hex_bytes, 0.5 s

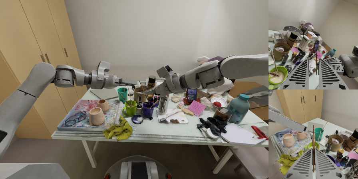R 67 342 547, -58 58 57, 71 0 71, 5. L -7 290 562, 83 34 44, 56 -55 -62, 32. Base. Camera 593, 0 50 86, 100 1 0

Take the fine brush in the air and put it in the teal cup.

800800800800800800FFF7E48748417917F67D3B8D800800800
